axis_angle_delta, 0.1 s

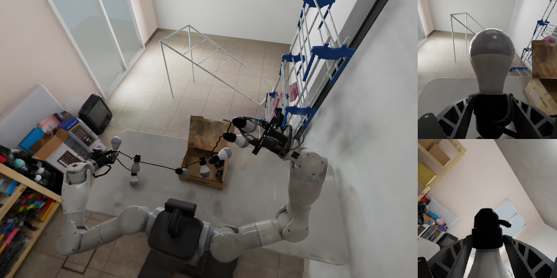R 337 -180 853, 34 94 8, 64 -30 71, 40. L 344 540 369, 87 -18 -45, -14 -98 13, 40. Camera -139 -166 1412, 56 14 -82, 24 -97 0

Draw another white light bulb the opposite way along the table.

right gripper: 0.0
left position: 1.6 -5.5 -8.4; rotation: -0.15 0.98 -0.10 10.7; gripper: 0.0
